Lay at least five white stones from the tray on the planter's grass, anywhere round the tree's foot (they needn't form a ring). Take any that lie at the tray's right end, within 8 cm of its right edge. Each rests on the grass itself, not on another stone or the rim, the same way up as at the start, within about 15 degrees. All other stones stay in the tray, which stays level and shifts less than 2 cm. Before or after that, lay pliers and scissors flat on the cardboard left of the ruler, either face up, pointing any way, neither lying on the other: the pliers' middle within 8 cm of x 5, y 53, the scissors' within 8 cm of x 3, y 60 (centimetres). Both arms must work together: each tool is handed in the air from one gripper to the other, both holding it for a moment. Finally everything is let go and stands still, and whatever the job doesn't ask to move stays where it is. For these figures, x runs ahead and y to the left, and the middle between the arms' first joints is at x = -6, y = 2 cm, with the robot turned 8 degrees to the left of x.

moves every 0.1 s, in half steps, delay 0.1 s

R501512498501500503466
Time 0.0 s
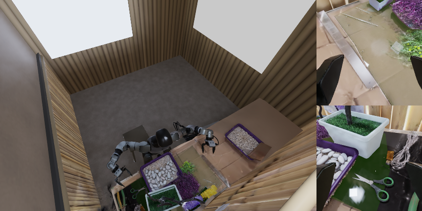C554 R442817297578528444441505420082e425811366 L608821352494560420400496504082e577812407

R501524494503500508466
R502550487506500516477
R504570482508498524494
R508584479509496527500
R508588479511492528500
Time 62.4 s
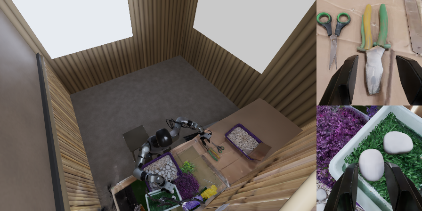C554 R525831282562570464451498413028e462808310 L620846382548559435420499440046e557810427

R509504500
R507502499
R507498499
R506498501
R506498501
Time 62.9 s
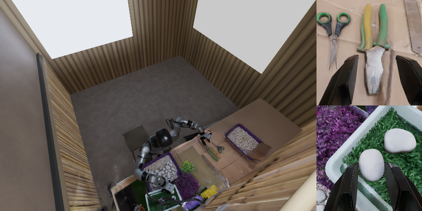C554 R525833281561571465450499413028e463808310 L620846382548559435420499440046e557810427

R506498501
R505498503
R504498502
R504498502
R504498502
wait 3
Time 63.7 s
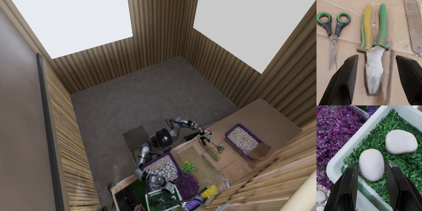C554 R526833282561571465451499413028e463808310 L620846382548559435420499440046e557810427

hold
R500498500500500500514
R500498500500500500508
R500498500500502500505
hold
hold
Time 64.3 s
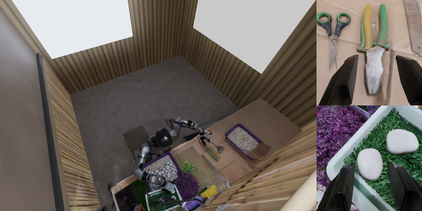C554 R526833282560571465451499413036e463808310 L620846382548559435420499440046e557810427

hold
R498490499
R496484500
R491474505496496498500
R488468507495494497500
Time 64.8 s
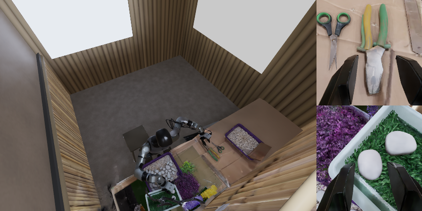C554 R526832282561571464450499413036e462807310 L620846382548559435420499440046e557810427

R482468518489482495500
R482474529486472491500
R467486540483470494500
R458492549482472496500
R451502554487478500500
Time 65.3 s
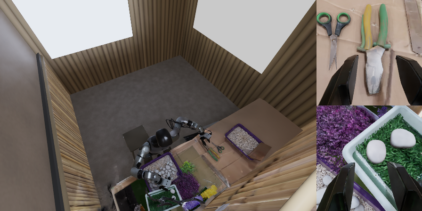C554 R520828288568567471464495407036e455807313 L620846382548559435420499440046e557810427

R450508553490484502500e430490544
R468506533493492501500e454488531
R465514530498494508500
R458528531503492512500
R460526518503498512500
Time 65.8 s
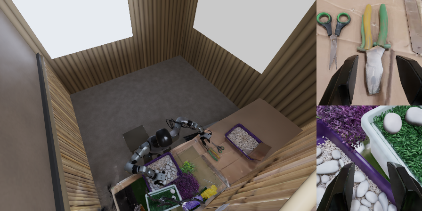C554 R510831297568569474474490404036e443805320 L620846382548559435420499440046e557810427

R459530507504498515500
R452536499504498520500
R453536495502500519500
R454538489502498523500
R456538485504496524500
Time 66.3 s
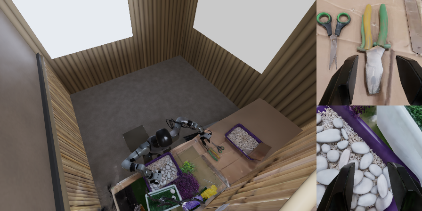C554 R501837300560577480479492403036e438804324 L620846382548559435420499440046e557810427

R452544483503498526500
R458540482502498523500
R464534482504496520500
R467532482504496520500
R470528483503498517500
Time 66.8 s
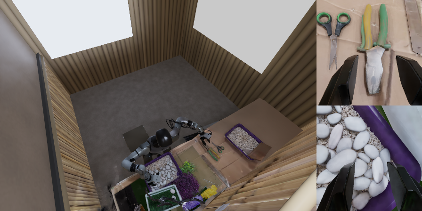C554 R494844298549586486485492401036e438803325 L620846382548559435420499440046e557810427

R475524488502500514500
R478520489501500512500
R481516489500500509500
R481516489499498511500
R479516488499498511500
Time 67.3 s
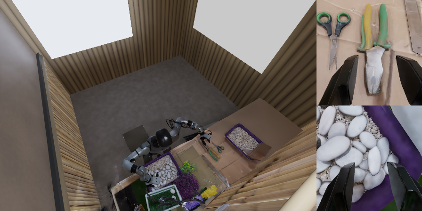C554 R491848296542590489488493401036e438802324 L620846382548559435420499440046e557810427

R481514489499498511500
R485512490499500506500
R488506492
R492504494
R492504494
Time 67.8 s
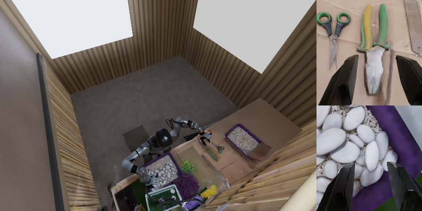C554 R490849296540591490491493401036e439802324 L620846382548559435420499440046e557810427

R492504494
R492504494
R493504496
R496504498
hold
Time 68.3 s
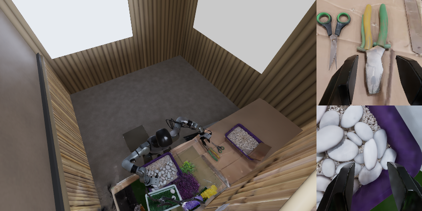C554 R489849295539592490490493401036e438802324 L620846382548559435420499440046e557810427

hold
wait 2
R503510499500500500490
R505518498500500500490
R505524498500500500494
R505524498
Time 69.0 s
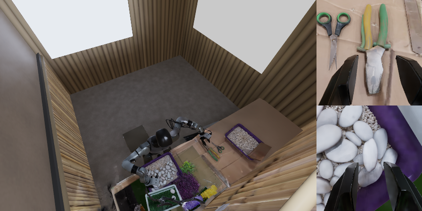C554 R489852295538592489490493401028e439803323 L620846382548559435420499440046e557810427

R505520498
R506518496
R504514497
R505516498
R505516498
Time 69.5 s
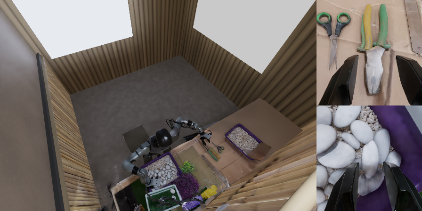C554 R490856294538592489490493401027e440806323 L620846382548559435420499440046e557810427

R504510500
R503506499
R502506501
R500506500
R499506502
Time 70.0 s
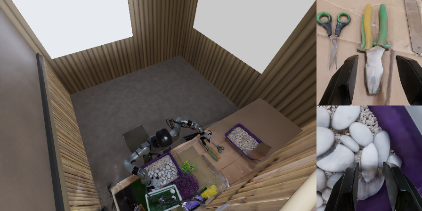C554 R491856294539591489490492401027e440807322 L620846382548559435420499440046e557810427

R499506502
R499506502
R499506502
R499506502
R498506504
R498506504
R499506502
R499506502
R498506504
R498506504502502501484
R498506504502502501484
R498506504502502501490
R498506504504500502491
R498506504504500502491
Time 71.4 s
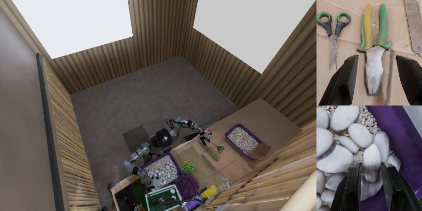C554 R491856294539591488490492401021e440807322 L620846382548559435420499440046e557810427

R498506504
R498502504
R498496504
R500480504501502498490
R500466504500504496490
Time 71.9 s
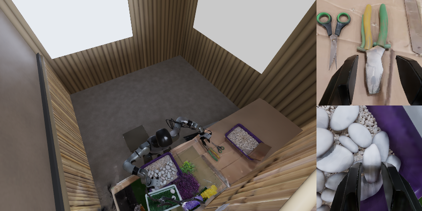C554 R491856293538592489489492401021e440806322 L620846382548559435420499440046e557810427

R510440507495508487490
R519426511494510481490
R531410513493512474490
R541402511492512471490
R552402503493512470490
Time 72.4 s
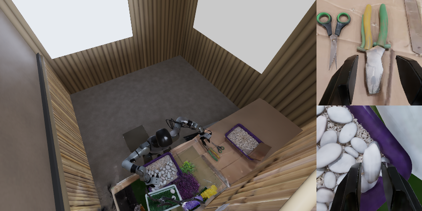C554 R493843294546587481480489403021e439803323 L620846382548559435420499440046e557810427

R558406495493512472490
R559428480498514477490
R557448470501516480490e539478470
R536478477504512491490e520474487
R534494472505514494490
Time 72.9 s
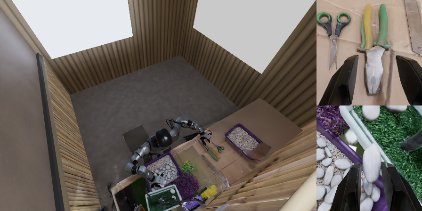C554 R506826290559575470469486406021e446801317 L621846382548559435420499440046e557810427

R535504468507514495490
R535502470505512494490
R523506471505512498490
R519510476504512502490
R519510478504512502490e523488489
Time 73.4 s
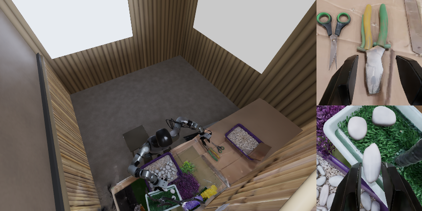C554 R512827283557575467460490409021e452800314 L621846382548559435420499440046e557810427

R515508483504510502490e517486493
R512508493504508500490
R511512496504504500490
R509510500503502499490
R509508500503502499490
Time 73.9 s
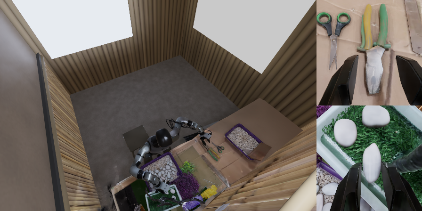C554 R513831280552578464454491412021e455799312 L621846382548559435420499440046e557810427

R507506499
R508504502
R509498504
R507494504
R507492504
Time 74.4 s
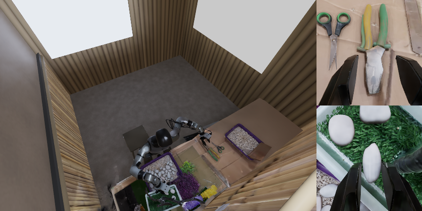C554 R513833280550579464452491413021e456800312 L621846382548559435420499440046e557810427

R507492504
R507492504
R507492504
R507492504
R505494503
R505494503
R504496502
hold
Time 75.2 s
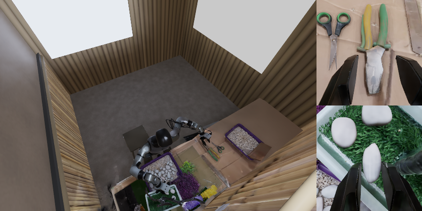C554 R514833280551578464452492413021e456800312 L621846382548559435420499440046e557810427

hold
hold
hold
R500500500500500500514
R500500500500500500507
hold
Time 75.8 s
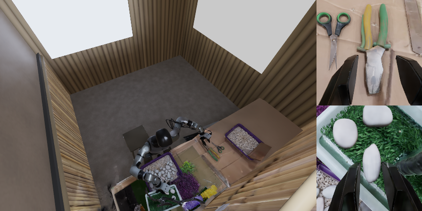C554 R514832280552578464452492412026e456800312 L621846382548559435420499440046e557810427

hold
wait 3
R497494501
R496488503
R492476507499498497500
R487468509501496494500
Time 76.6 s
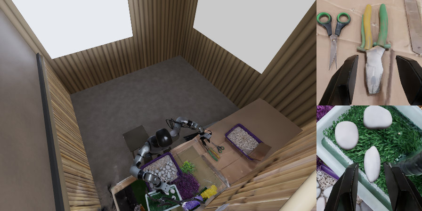C554 R514831280552577464453492412028e455800312 L621846382548559435420499440046e557810427

R484470523499490484500
R487476536498482477500
R483492554496478480500
R485498564494476486500
R475518561495478502500
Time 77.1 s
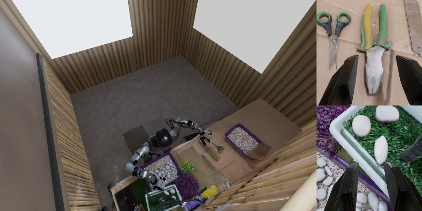C554 R509828287563571470460497408028e446799317 L621846382548559435420499440046e557810427

R468532556496480509500
R461550534495486520500
R452560517495490524500
R454562498495492524500
R452562485495496524500
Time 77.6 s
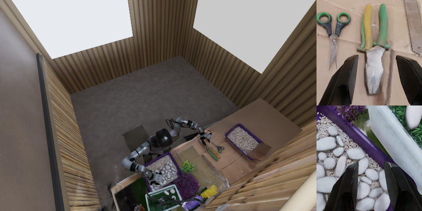C554 R502837297559577477472493404028e438799325 L621846382548559435420499440046e557810427

R462548482494498517500
R467542482495500515500
R470536483496500513500
R474534485497500512500
R476532486497502510500
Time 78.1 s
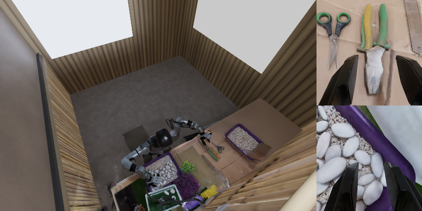C554 R496845295552582476476487404028e437800326 L621846382548559435420499440046e557810427

R478526487498502508500
R481522489499502506500
R482520491499502506500
R482520491499502506500
R482520491499502506500
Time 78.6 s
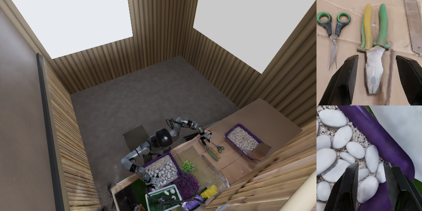C554 R493849293549583475476485404028e436801326 L621846382548559435420499440046e557810427

R482520491499502506500
R485516495
R488512497
R492508498
R490508497
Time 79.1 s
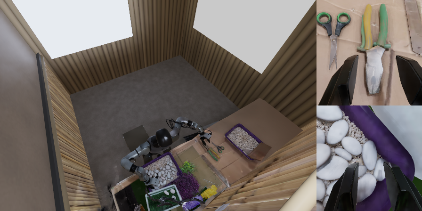C554 R492851292548584474477484404028e436801327 L621846382548559435420499440046e557810427

R490508497
R490508497
R492506498
R494504499
R496502500
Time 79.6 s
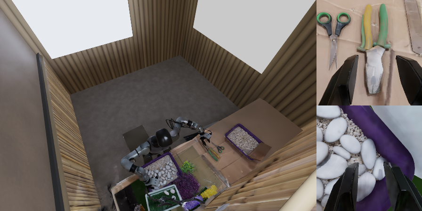C554 R491851292547584474476484404028e436801327 L621846382548559435420499440046e557810427

hold
hold
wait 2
R505510498
R508518497
R510524494
